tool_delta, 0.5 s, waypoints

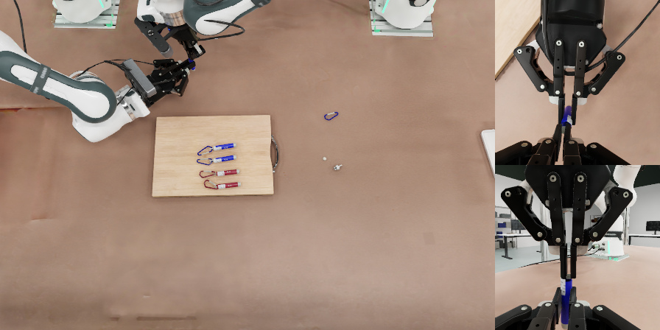R -161 942 618, 78 0 62, 62 1 -78, 13. L -149 907 625, 5 100 3, -63 0 78, 7. Camera 1030, 0 95 32, 100 0 0

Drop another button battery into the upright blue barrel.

R499500500500500500487 L506502504500501500493
